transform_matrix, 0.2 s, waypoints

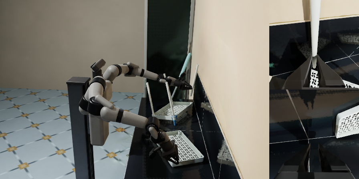R 541 -392 124, 52 8 -85, 1 99 11, 25. L 646 474 215, 96 -16 -25, -17 -98 -6, 13. Base. Camera 500 -1552 925, -14 93 -34, 99 15 0
right matrix: -0.856 0.011 0.517 0.541 0.064 0.994 0.085 -0.392 -0.513 0.105 -0.852 0.124; gripper: 0.025
left matrix: 0.234 -0.174 0.957 0.646 -0.096 -0.983 -0.155 0.474 0.967 -0.056 -0.247 0.215; gripper: 0.013
base: 0.000 0.000 0.000

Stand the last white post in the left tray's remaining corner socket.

right matrix: -0.856 0.011 0.517 0.541 0.064 0.994 0.084 -0.392 -0.513 0.105 -0.852 0.124
left matrix: 0.210 -0.041 0.977 0.657 0.022 -0.999 -0.047 0.503 0.977 0.031 -0.209 0.205; gripper: 0.000
